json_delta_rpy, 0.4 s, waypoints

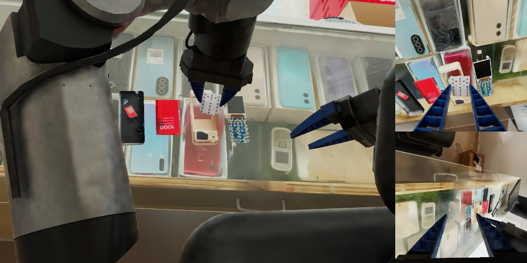R 319 -98 74, 0 67 -74, -1 74 67, 60. L 421 54 40, -2 -3 -100, -25 -97 3, 34. Camera -14 188 690, 49 -14 -86, -7 -99 12

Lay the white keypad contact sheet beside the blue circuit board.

{"right": {"position": {"x": 0.0, "y": 0.0, "z": 0.2}}, "left": {"position": {"x": -8.7, "y": -69.8, "z": 4.1}, "rotation": {"roll": -1.0, "pitch": -0.4, "yaw": 8.4}, "grip": 0.29}}
